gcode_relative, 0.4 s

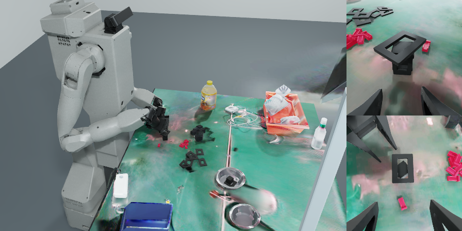R 310 35 126, 9 55 -83, 99 -17 0, 61. L 288 150 24, 48 -80 -36, -86 -51 0, 45. Camera 905 -1469 1324, -27 78 -56, 95 32 0

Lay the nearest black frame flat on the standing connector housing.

T1 G91 G1 X1.5 Y-1.3 Z-1.6 A0.0 B0.0 C-0.1 S61.6
T2 G91 G1 X-11.7 Y21.3 Z31.0 A0.1 B-0.1 C0.1 S45.8
